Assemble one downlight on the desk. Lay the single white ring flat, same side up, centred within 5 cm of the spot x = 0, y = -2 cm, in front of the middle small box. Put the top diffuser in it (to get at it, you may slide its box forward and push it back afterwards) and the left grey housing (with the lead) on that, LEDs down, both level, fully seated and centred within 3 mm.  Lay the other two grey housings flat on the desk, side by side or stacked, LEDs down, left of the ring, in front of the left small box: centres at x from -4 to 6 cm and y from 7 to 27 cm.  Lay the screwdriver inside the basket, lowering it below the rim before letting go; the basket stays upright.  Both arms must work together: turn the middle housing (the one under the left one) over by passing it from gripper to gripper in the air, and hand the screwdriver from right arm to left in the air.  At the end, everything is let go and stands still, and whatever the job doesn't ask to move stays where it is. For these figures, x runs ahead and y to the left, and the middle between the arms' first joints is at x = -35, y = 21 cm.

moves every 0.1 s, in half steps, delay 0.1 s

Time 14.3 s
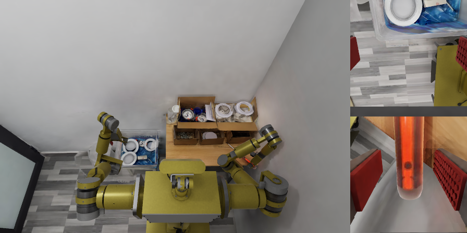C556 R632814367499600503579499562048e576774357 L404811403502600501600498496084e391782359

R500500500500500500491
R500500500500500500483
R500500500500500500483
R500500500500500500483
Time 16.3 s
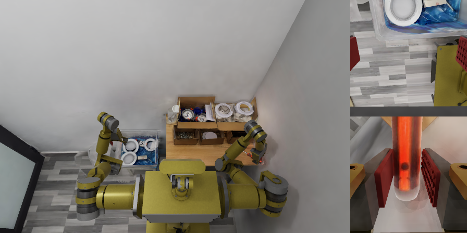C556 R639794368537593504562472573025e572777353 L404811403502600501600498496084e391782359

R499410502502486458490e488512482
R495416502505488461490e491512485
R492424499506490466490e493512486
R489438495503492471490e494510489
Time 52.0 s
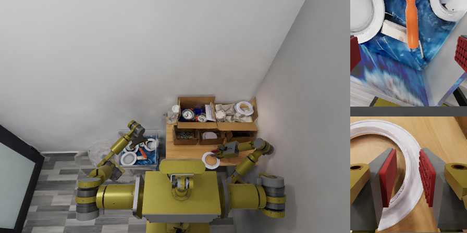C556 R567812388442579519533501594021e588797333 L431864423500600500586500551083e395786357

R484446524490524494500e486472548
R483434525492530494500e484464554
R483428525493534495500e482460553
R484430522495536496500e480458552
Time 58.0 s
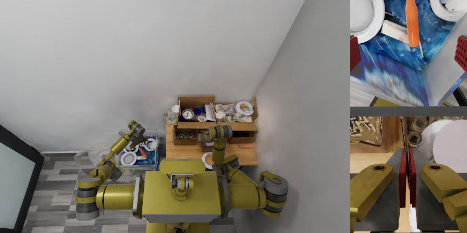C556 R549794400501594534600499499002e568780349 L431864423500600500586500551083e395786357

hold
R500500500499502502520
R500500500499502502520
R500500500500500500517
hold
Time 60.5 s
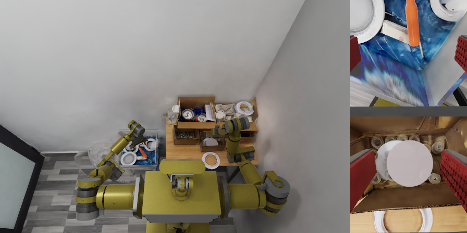C556 R568785405501594535600499498059e590774365 L431864423500600500586500551083e395786357

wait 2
R498512506e498512490
R495544517501498503500e490540466
R496580526e483566437
R502604520e480574418
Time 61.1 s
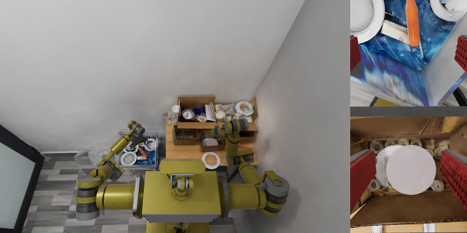C556 R568791409500593537600500499059e589778361 L431864423500600500586500551083e395786357

R511598511496502498500e481564421
R513568501e486540444
R503526497e496514479
R501506498
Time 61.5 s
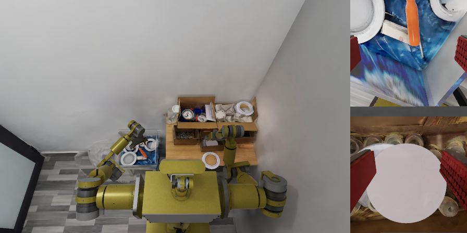C556 R570808411501594535600500498059e585789347 L431864423500600500586500551083e395786357

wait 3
R500502500
R498504499
R500506500
R501506498e518504503
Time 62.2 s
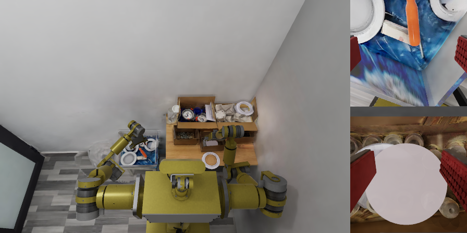C556 R570808411501594535600500498059e586790347 L431864423500600500586500551083e395786357

R501504498e519504506
R504504502
R500504500
R500504500
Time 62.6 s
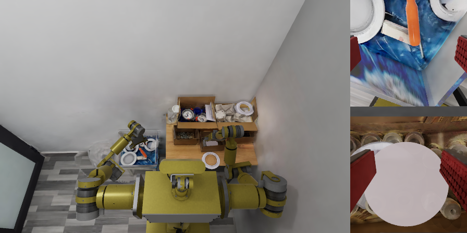C556 R570809411501594535600500498059e588791347 L431864423500600500586500551083e395786357

R500504500
R500500500
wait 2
R501498498
R501496498
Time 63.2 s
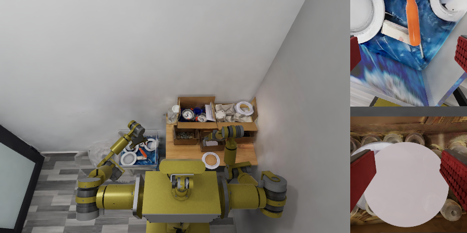C556 R569809411501594535600500498059e588791347 L431864423500600500586500551083e395786357

R500496500
hold
hold
hold
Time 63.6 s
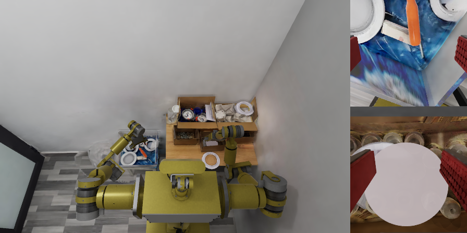C556 R569809411501594535600500498059e587790347 L431864423500600500586500551083e395786357

hold
R496500500e496500498
R492502499e492500494
R494502500e492502494
Re495502496
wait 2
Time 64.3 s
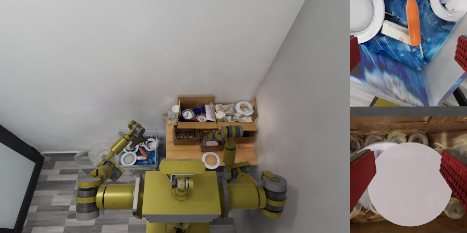C556 R569809411501594535600500498059e586790347 L431864423500600500586500551083e395786357

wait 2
R500490500
R500478500
R499484502
R499496502
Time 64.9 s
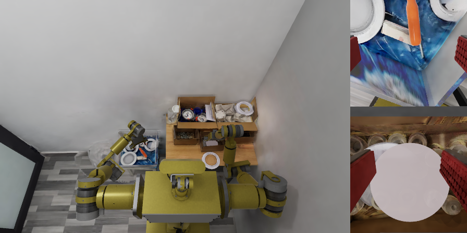C556 R569807411501594535600500498059e586789348 L431864423500600500586500551083e395786357

hold
hold
R500504504e497502497
R500512511e493504491
R500514511e492506488
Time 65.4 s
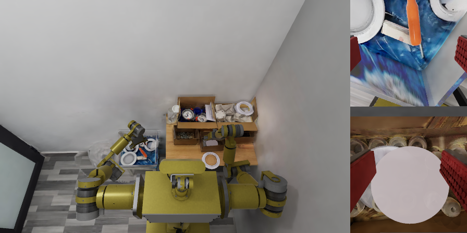C556 R569807412501594535600500498059e585789348 L431864423500600500586500551083e395786357

R500508504e496504494
hold
hold
hold
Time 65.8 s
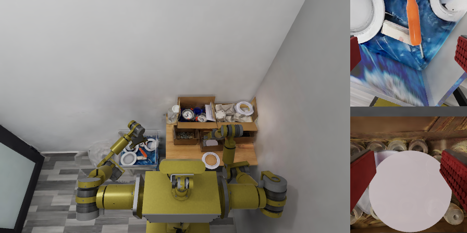C556 R569808413501594535600500498059e584789347 L431864423500600500586500551083e395786357

hold
R500500500500500500521
R500500500500500500521
R500500500500500500515
hold
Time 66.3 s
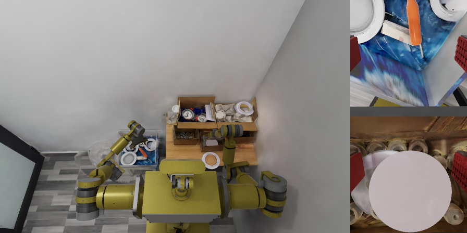C556 R569808413501594535600500498078e584789347 L431864423500600500586500551083e395786357

hold
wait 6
R500488500
R500476500
R499484502501500498478
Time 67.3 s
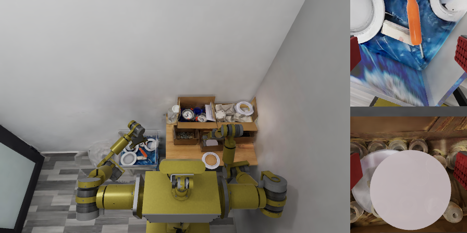C556 R569807413501594535600500498079e584789348 L431864423500600500586500551083e395786357

R499496502501500498478
R500500500500500500485e509500504
Re509500504
R502500501500500500505
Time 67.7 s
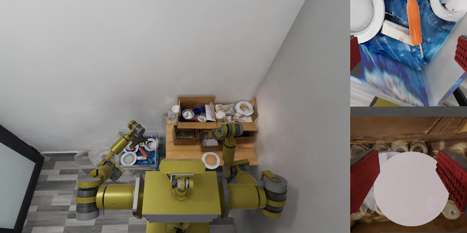C556 R568806413501594535600499498054e585788349 L431864423500600500586500551083e395786357

hold
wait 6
R502504496e500506494
R505512487e501514483
R506514485e500516480
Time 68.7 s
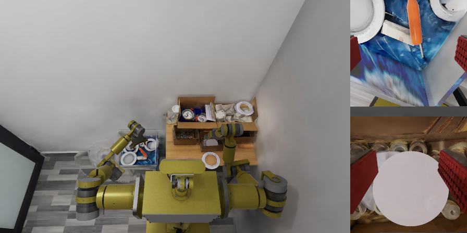C556 R568806412501594535600499498056e585788349 L431864423500600500586500551083e395786357

R503508493e500508489
hold
hold
hold
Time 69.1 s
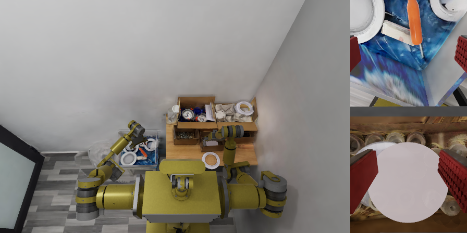C556 R569808411501594535600499498056e585790347 L431864423500600500586500551083e395786357

hold
R500502500
R500504500
R500504500
R500504500e518504503
R500504500e521504507
R504504502
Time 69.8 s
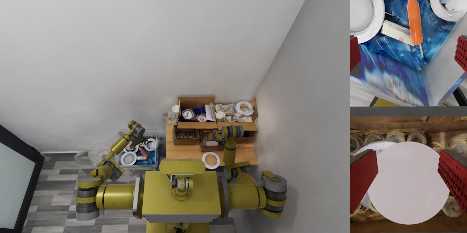C556 R569809411501594535600500498056e586790347 L431864423500600500586500551083e395786357

R503504499
R501504498
R500504500
R500500500
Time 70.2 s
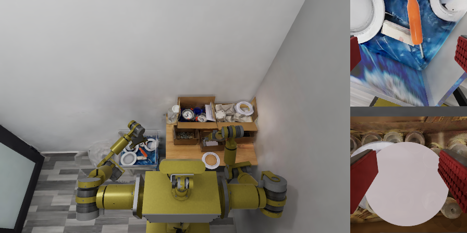C556 R569809411501594535600499498056e588791347 L431864423500600500586500551083e395786357

R500500500
R500500500
R501496498
R500496500
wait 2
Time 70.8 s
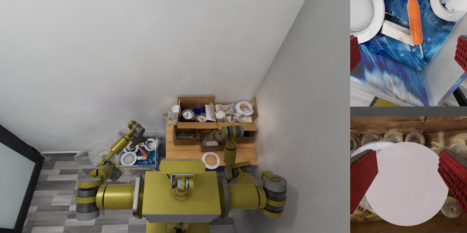C556 R570809411501594535600499498056e587790347 L431864423500600500586500551083e395786357

hold
R498500499e496500498
R494502500e491500496
R491502501e490500494
R496500500e494500498
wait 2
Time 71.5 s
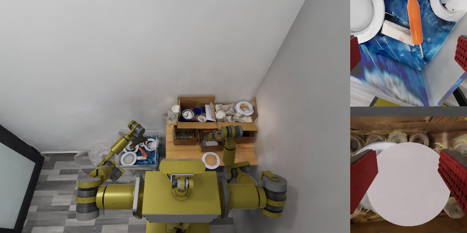C556 R568809411501594535600499498056e586790347 L431864423500600500586500551083e395786357

hold
hold
R500490500
R500478500
R500484500
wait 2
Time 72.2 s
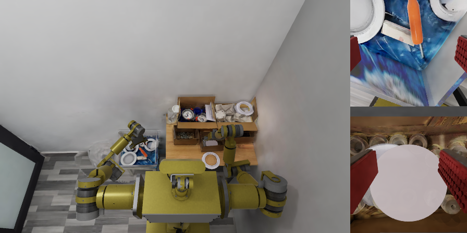C556 R568806411501594535600499498056e586789349 L431864423500600500586500551083e395786357

hold
R500504504e498502495
R500512511e492506488
R500514511e490506487
R498508504e497504492
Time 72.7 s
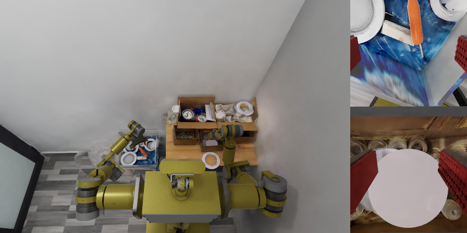C556 R569808412502594535600499498056e585789348 L431864423500600500586500551083e395786357

hold
hold
hold
hold
R500500500500500500524
